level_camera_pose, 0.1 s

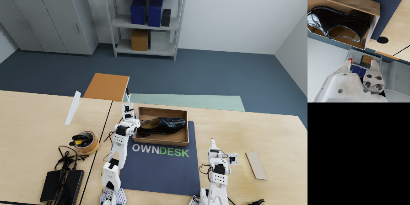R 280 647 252, 23 72 66, 1 68 -74, 64. L -71 591 361, 20 72 66, -96 29 -3, 37. Camera 766, 2 78 63, 100 -3 0
R570662313523572566501568426064 L482648340520572566404529497037

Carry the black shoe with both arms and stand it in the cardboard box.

L482648340520574564404528497038
